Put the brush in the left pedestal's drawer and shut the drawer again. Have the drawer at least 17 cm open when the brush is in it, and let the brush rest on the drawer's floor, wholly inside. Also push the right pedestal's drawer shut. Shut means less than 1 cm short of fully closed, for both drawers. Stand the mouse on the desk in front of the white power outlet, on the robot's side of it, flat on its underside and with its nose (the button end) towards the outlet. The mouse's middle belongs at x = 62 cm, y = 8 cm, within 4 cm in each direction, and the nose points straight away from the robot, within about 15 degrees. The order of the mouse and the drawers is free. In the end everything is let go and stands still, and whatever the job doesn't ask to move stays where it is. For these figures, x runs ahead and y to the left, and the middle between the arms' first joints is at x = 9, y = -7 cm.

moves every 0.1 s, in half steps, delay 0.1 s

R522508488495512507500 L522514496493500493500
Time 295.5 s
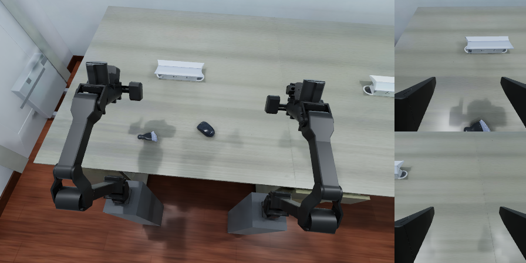C563 R588663366510565575599498489087 L432659382508562578599501490087

R544514474492524512500 L543530492485498486500
R577524454486542523500 L579552488475494476500
R601532439483556529500 L601568484466492471500
R619538428482570536500 L616580479461490474500
R619538426484574535500 L620582479460486479500
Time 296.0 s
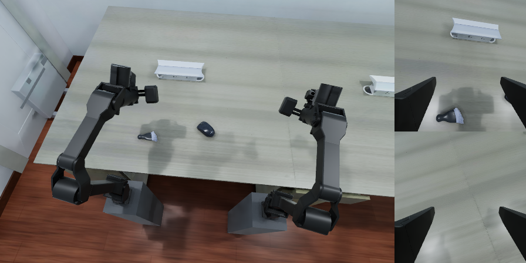C563 R605669356522575562589511456086 L450670379516574566598483495086

R620538424486578537500 L624580480463482484500
R620540422489578539500 L624578480463478486500
R611548415491580540500 L622578478466474492500
R606550408493584540500 L622580478467472498500
R590558401495584540500 L622578478472468503500
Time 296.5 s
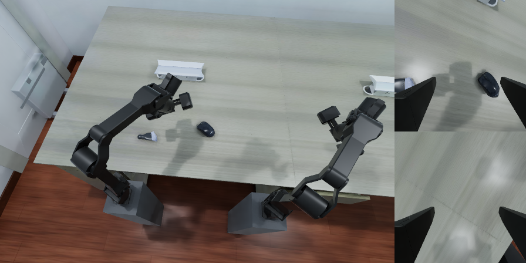C563 R634679336528590534534524409086 L481691374515589542595475519086

R581564396495584540500 L624574478475464507500
R561572388497584539500 L618568481479456510500
R546576382499584539500 L615558482484454511500
R525580380501584538500 L585542487492462512500
R513584378500582536500 L557528492495472509500
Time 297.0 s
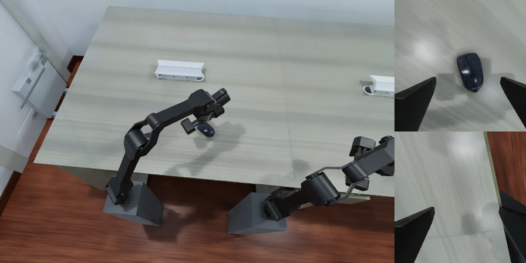C563 R650697308514598514456518412086 L510708368496596527584489554086

R506580385502578532500 L528514497499486504500
R505576393501576530500 L510504498
R504556420502556522500
R502538445503540516500
R502516475501518508500
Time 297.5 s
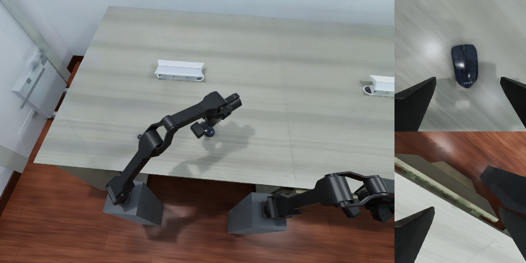C563 R651714283496599511411501455086 L515711367490596526578492562086

R503504493
hold
hold
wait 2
R498526498506510497500 L494524513496494503500
R495552497509520494500 L490548526495486505500
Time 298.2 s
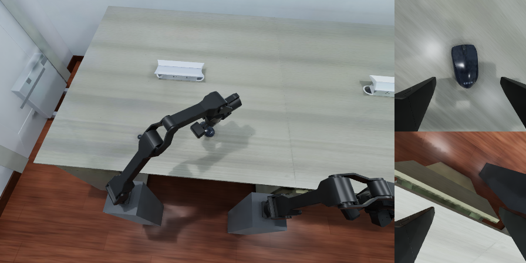C563 R651716281494599512408500460086 L515711368490596525578492562086

R489598496517536491500 L489576528493482507492
R487626496520546488500 L492590522494484509492
R485646497525550490500 L496576511495492505500
R487648496526550487500 L501556504
R489644504523534484500 L502526502
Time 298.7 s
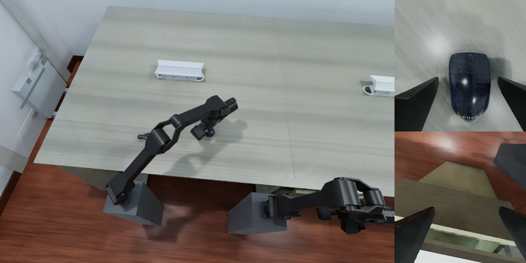C563 R648744280509596526401511495086 L513729372482596519571500570078

R494634513519520480500 L500508502
R499600514511506484500
R500568512508500488500
R499532506503500495500
R496512503
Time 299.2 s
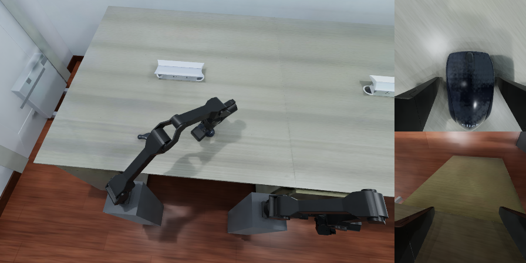C563 R647769282525590535403523510086 L513731372482597519572499570078

hold
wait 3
R502500522504498499500 L500500500500500500495
R504500544508498501500 L502500498500500500495
R504500544506500501500 L500498500500500500490
R504498536504500499500 L498498502500500500490
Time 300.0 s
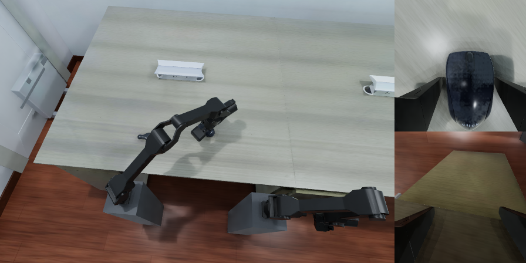C563 R647770288525589538403523510086 L513731372482597519572499570069

R503498530 L500500500500500502490
R501500530504498499500 L500502498500500502490
R504500536506500501500 L500500500500500500495
R506498544506498501500 L500500500500500500490
R505498540506498499500 L496478503502500500495
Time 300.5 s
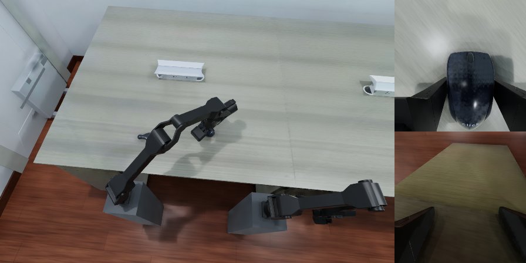C563 R648770295525588540403523510086 L513731372482596519572500570053

R504498534 L493454505504498497495
R503500528504498499500 L471440540505508493490
R504500522 L448436570506520491495
R501492496 L431460592503540495495
R500500500500500500500 L500500500500500500495
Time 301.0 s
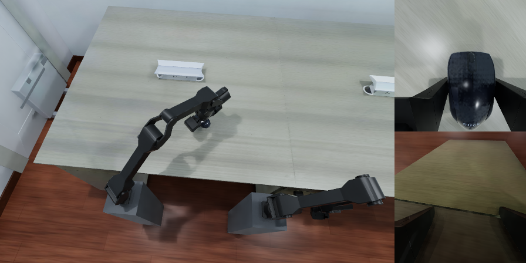C563 R646771299523588541403520511086 L506720382488596523577495563051

R500500500500500500500 L500500500500500500505
R494502499 L500494502
R502496502 L480492526502510500500
L496496503
R505492485498500498500 L490500514498512500500
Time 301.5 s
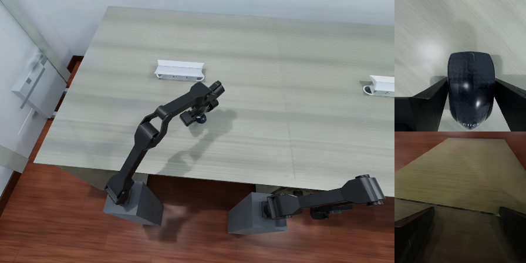C563 R646771299523588542403520511086 L504719384489597524580494560051

R504486467 L472496539498522502500
R505478446495502497500 L449496568501540504500
R505476436493500495500 L436498585501552504500
R503478447493500497500 L426498597501562506500
R501484461 L423496601505566505500
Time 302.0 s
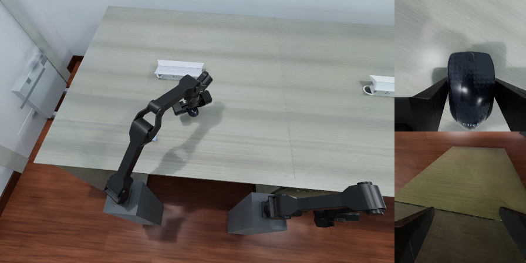C563 R647767289525589538403523510086 L493719398495597525594497533051

R503492481 L425508601507564507500
R503496491 L426520600510562508500
L448538570505536505500
L467548544502514502500
L491544518
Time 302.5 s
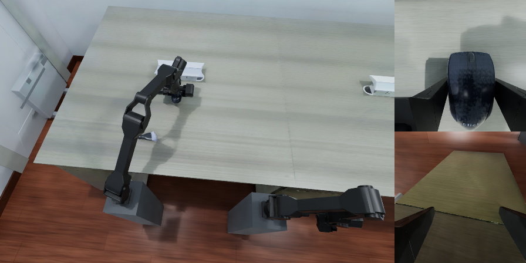C563 R647765285525589538403523510086 L476724420503596529599500489051

L499534506
L500516502500500500527
L500504502500500500527
L500498502502500500518
hold
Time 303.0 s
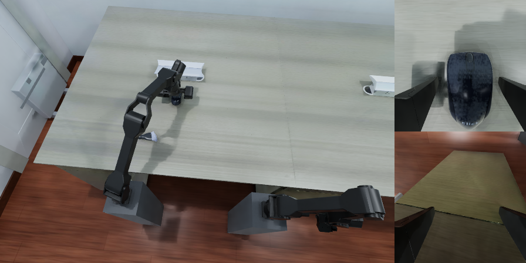C563 R647765285525589538403523510086 L476730422504596529599499489080

hold
hold
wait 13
L500476490498500502508
L501450482498502502508
L474436458496496501500
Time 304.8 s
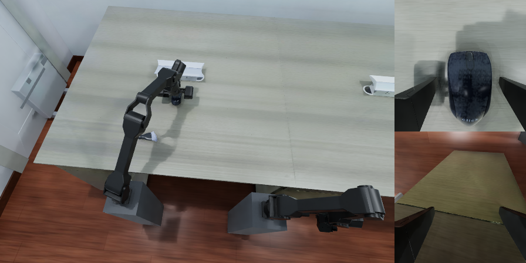C563 R647765285525589538403523510086 L476728420503596529599500489085

L446434438496488499500
L405466421493478497500
L385492415491472497500
L374506411491466497500
L378502410491464495500
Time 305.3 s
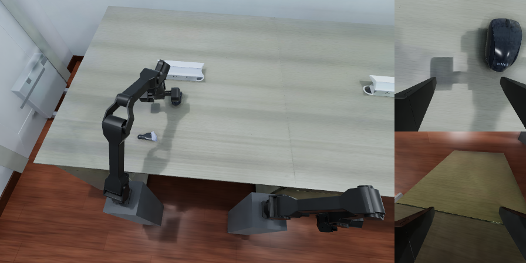C563 R647765285525589538403523510086 L456717403499597524600499505086

L379502412493462495500
L377502412493460495500
L375502413493456495500
L378502410491452495500
L379500412493446495500
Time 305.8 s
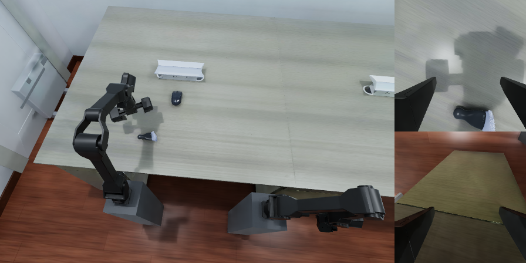C563 R647765285525589538403523510086 L425717381495598517592497539086

L376500410493444495500
L377500412495438493500
L379500412493436493500
L379498412495432493500
L378498410497430492500
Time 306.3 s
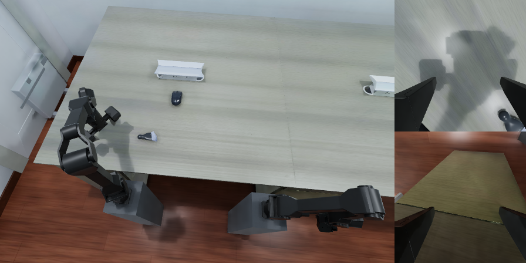C563 R647765285525589538403523510086 L394716359493599509559497581086

L376498410497428492500
L378498410497428492500
L377496412499430492500
L379496412499432492500
L379496412499436492500
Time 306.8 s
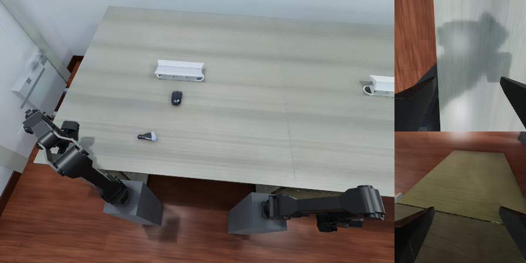C563 R647765285525589538403523510086 L364716337496600502501498600086

L377494414501440492500
L384518417503444485500
L389540422507446481500
L417586446514456473500
L439620468519466470500
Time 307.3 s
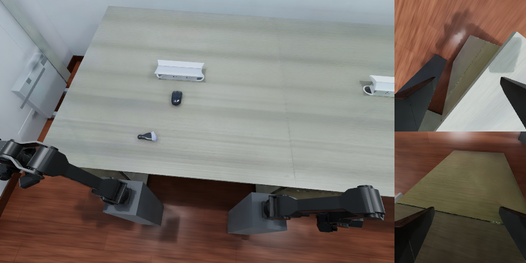C563 R647765285525589538403523510086 L335721317507600505453499588086

L466644490523474468500
L475646498525478467500
L489638516525482469500
L495630527524484473500
L494592525518490485500
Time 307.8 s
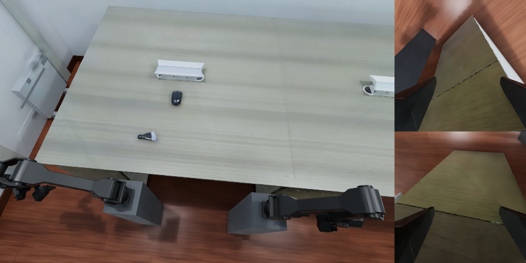C563 R647765285525589538403523510086 L329752315529592527436498577086

L500500500500500500500
L500500500500500500500
L501496492
L498512511506502499500
L502506502
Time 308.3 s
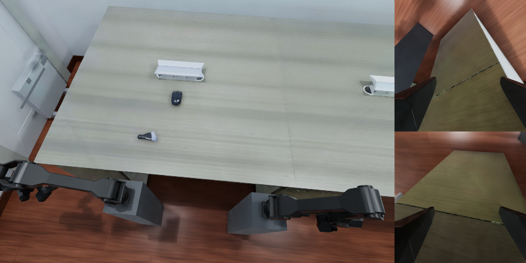C563 R647765285525589538403523510086 L328757316532590530435498576086

hold
hold
hold
L499522492503494495500
L492540487506488491500
L494550503506490491500
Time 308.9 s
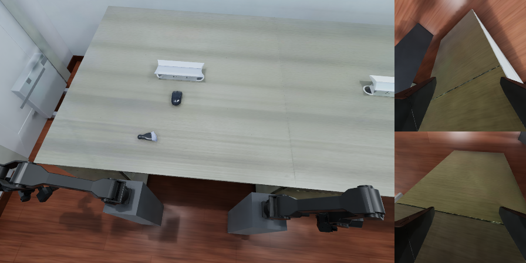C563 R647765285525589538403523510086 L328760315533589531433498575086

L494548521507496493500
L498528523503502495500
L497508507
hold
hold
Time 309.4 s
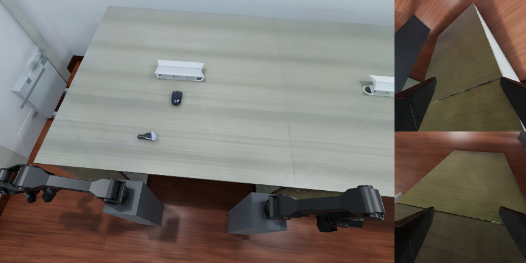C563 R647765285525589538403523510086 L327768317536587535431499573086

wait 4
L498506521502496500500
L493510540502490502500
L492514548500496502500
L494514546500504502500
L499508543500508500500
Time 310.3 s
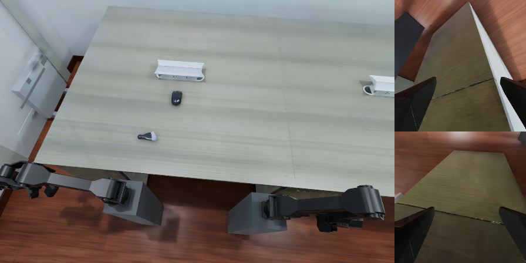C563 R647765285525589538403523510086 L326770326534587536430498571086

L505506542
L514504524
L520504509
L522502496
L520502496
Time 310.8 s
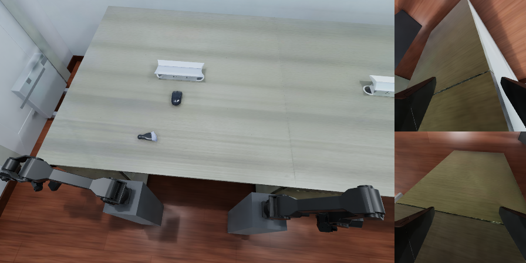C563 R647765285525589538403523510086 L328771331534587536431498572087

L517502493
L515500493
L512500486
L509502482
L509500472501498496500
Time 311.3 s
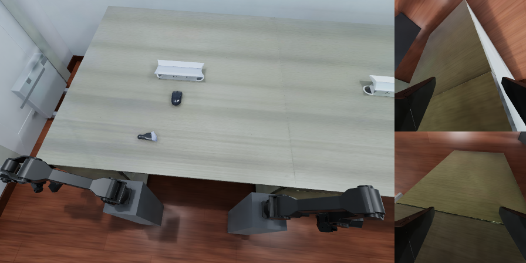C563 R647765285525589538403523510086 L328771329532588536430496572088

L510502466501496496500
L510500455499492496500
L509500448499490496500
L509500435499488496500
L509500427501486496500
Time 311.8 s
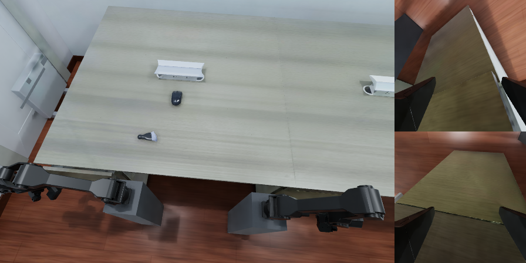C563 R647765285525589538403523510086 L327771319529588538426496567088

L510502417501484496500
L509500413499482494500
L508500407499482494500
L507500405499480496500
L507500405501482496500
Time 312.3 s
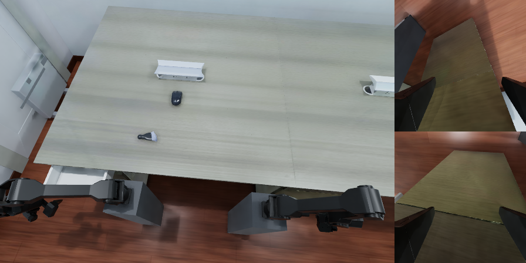C563 R647765285525589538403523510086 L326771299523587543416495554087

L509500405501480496500
L500500500500500500500
L500500500500500500500
L506480487
L503484491
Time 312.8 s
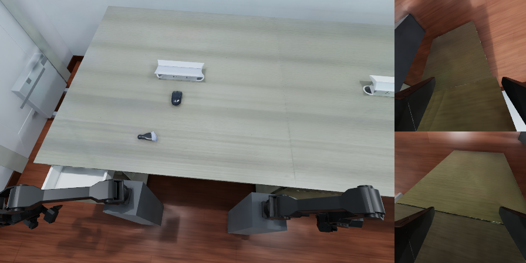C563 R647765285525589538403523510086 L326774295522586546414495551087

L509466494
L504478509
L507470515
L502480512
L506458511
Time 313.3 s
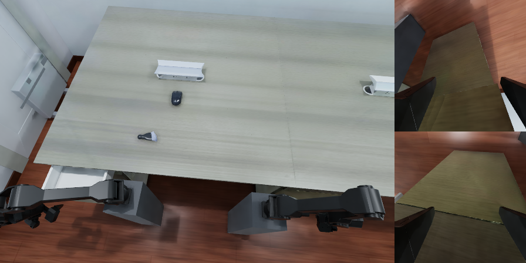C563 R647765285525589538403523510086 L326776295522587545413497550087

L503476506
L505492503
hold
hold
L502490502498506498500
L499478504495510497500
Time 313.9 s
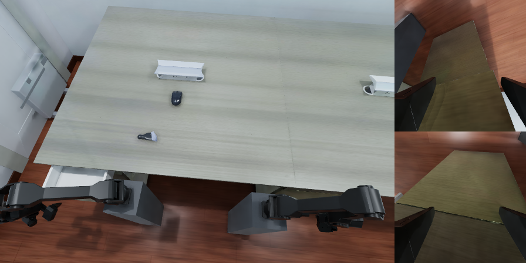C563 R647765285525589538403523510086 L326771296523587544414497551087

L509484503497506496500
L519490503
L500500500500500500500
L500500500
L496482501
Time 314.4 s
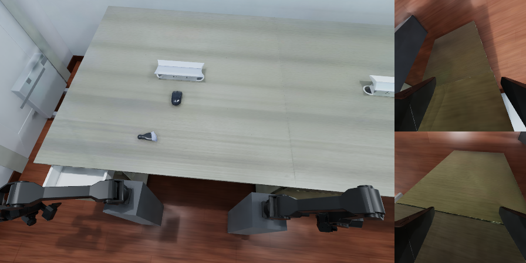C563 R647765285525589538403523510086 L326771297524587543415497553087

L484488501
L478470500
L481478497
L494500501
L500502502
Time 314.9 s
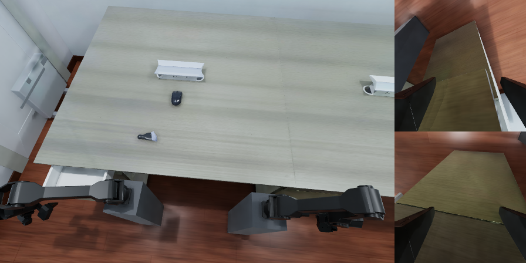C563 R647765285525589538403523510086 L324769297526587542416499554087

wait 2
L504506497502500500500
L509512496
L516510497
L518504499
L518502499
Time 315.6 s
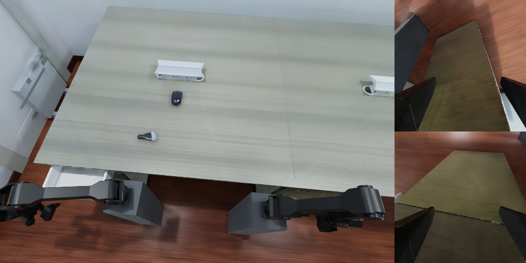C563 R647765285525589538403523510086 L326771296525587542416498554087

L518500499
L518500497
L515500495
L512500488501498496500
L511500482
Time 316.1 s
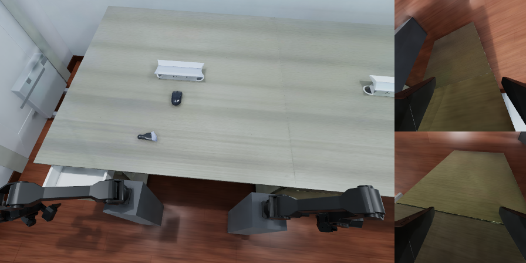C563 R647765285525589538403523510086 L326771296522588543416496553087

L510498474501494496500
L509498470501494496500
L507498462501492496500
L508500456501492496500
L510498452501490496500
